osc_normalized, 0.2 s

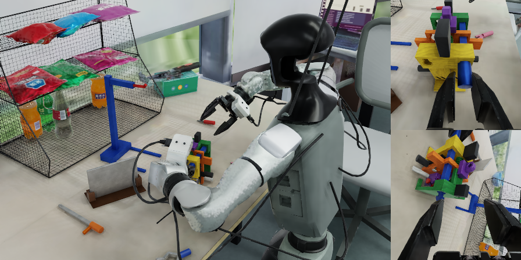R 274 -74 145, 39 71 -58, 55 33 77, 54. L 247 69 88, 16 -85 -50, -98 -20 2, 17. Camera -261 819 710, 48 -73 -49, -84 -55 0

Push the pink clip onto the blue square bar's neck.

[-0.018, -0.031, -0.028, -0.123, -0.046, 0.187, -0.34, 0.000, 0.000, 0.000, 0.000, 0.000, 0.000, 1.00]
